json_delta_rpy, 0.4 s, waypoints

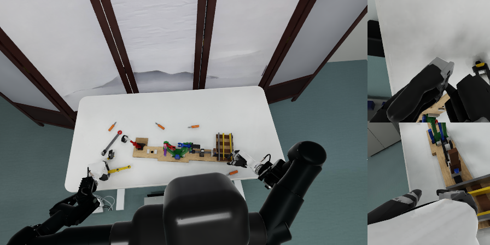R 317 -226 95, 6 88 -48, 91 -24 -34, 22, tips -18 141 185, -14 180 189, -25 143 149, -46 148 144, -68 151 138. L 315 375 43, 11 -47 -88, 97 22 0, 15, tips 45 122 189, 45 179 195, 49 130 149, 69 135 140, 89 138 130. Camera -7 12 1143, 47 -3 -88, -7 -100 0

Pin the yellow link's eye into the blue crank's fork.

{"right": {"position": {"x": -11.4, "y": -14.5, "z": -19.5}, "rotation": {"roll": -11.3, "pitch": -5.7, "yaw": 12.4}, "grip": 0.31, "thumb": {"thumb_x": 0.0, "thumb_y": 0.1, "thumb_z": 0.0}, "index": {"index_x": 0.0, "index_y": -0.1, "index_z": 0.0}, "middle": {"middle_x": 0.0, "middle_y": 0.0, "middle_z": -0.1}}, "left": {"position": {"x": -0.3, "y": 0.0, "z": -0.2}, "rotation": {"roll": 0.0, "pitch": 0.1, "yaw": 0.0}, "grip": 0.00, "index": {"index_x": 0.0, "index_y": -0.2, "index_z": 0.0}}}
